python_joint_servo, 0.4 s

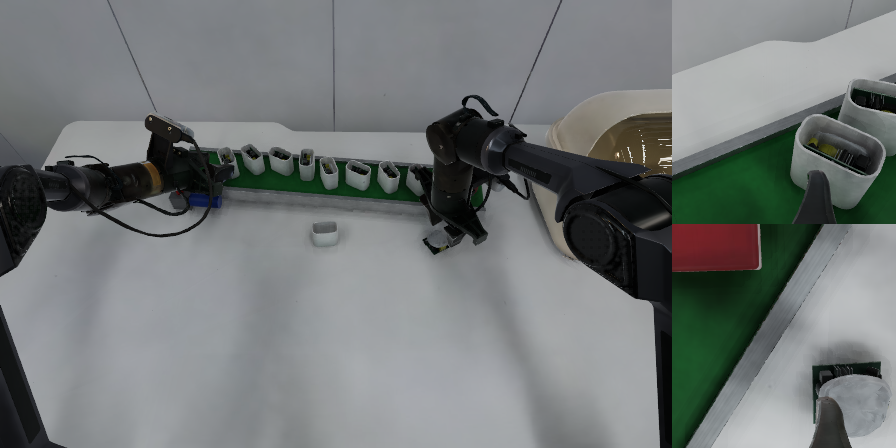R joints 23 132 -102 -11 67 91, 419 -164 53, 0 -13 -99, -89 -45 6, 46. L joints 9 129 -74 77 -41 -50, 535 250 95, 69 -53 -50, -57 -82 8, 56. Camera -13 33 677, 58 0 -82, -1 -100 0
right.servo_j([0.406, 2.307, -1.776, -0.196, 1.165, 1.593])
right.gripper.move(0.046)
left.servo_j([0.155, 2.254, -1.299, 1.339, -0.715, -0.875])
left.gripper.move(0.056)

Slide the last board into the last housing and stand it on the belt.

right.servo_j([0.411, 2.302, -1.782, -0.213, 1.145, 1.599])
left.servo_j([0.003, 2.141, -0.976, 0.595, -0.786, -0.455])
left.gripper.move(0.063)
